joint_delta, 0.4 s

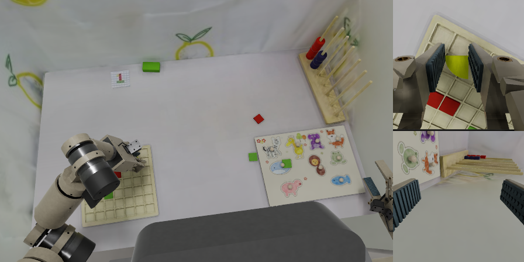R joints 58 -43 44 118 -97 -62 -153, 224 -450 129, 94 0 -35, 35 3 94, 76. L joints 30 104 -46 -91 -27 115 1, 356 173 47, 12 -21 -97, -87 -49 0, 25. Camera 133 30 904, 32 -4 -95, -13 -99 0

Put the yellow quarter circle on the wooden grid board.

L506474381495484535727495
